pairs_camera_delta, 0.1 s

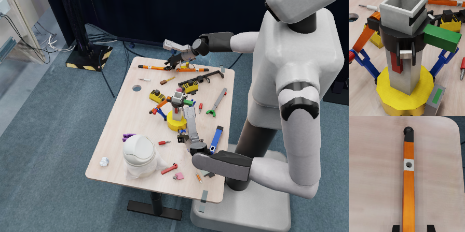R -45 -286 1571, -69 25 68, 13 -88 46, 28. L 47 79 1209, -17 -21 96, 98 -18 13, 30. Camera 1121, 0 -60 -80

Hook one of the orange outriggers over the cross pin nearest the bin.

R: position x=-9 y=+4 z=+3 rotation rx=+0.0 ry=-0.2 rz=-0.3 grip=+1 | L: grip=-1
